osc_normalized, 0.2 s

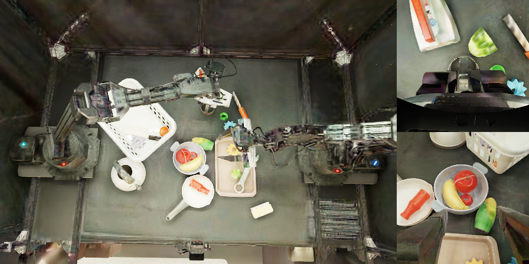R 3 -69 160, -7 84 -54, 99 12 6, 52. L 194 -31 65, 17 -5 -98, -25 -97 0, 9. Camera -167 11 1013, 25 -1 -97, 2 -100 1

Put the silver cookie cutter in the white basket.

[0.000, 0.000, 0.000, 0.000, 0.000, 0.000, -1.00, 0.001, 0.010, 0.116, 0.013, 0.005, -0.001, 1.00]
